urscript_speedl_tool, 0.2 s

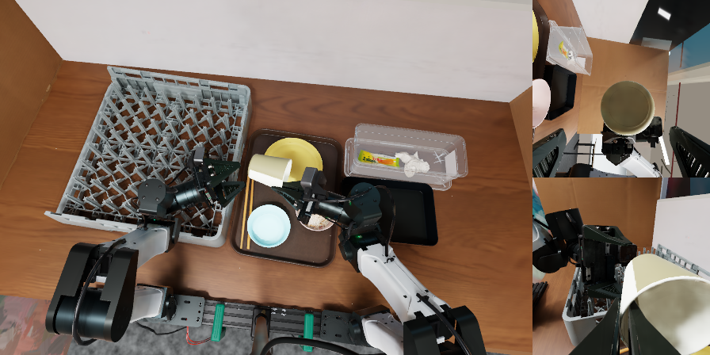R 37 652 235, -93 4 36, 36 2 93, 7. L -56 668 269, 94 -5 34, -10 -99 11, 87. Camera 899, 2 93 37, 100 -2 0

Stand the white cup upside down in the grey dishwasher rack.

speedl(in_tool([0.008, -0.005, -0.003, -0.03, 0.02, -0.03]), a=5) # right
rq_move(255) # right
speedl(in_tool([-0.006, 0.000, 0.071, 0.06, 0.02, 0.06]), a=5) # left
rq_move(15) # left
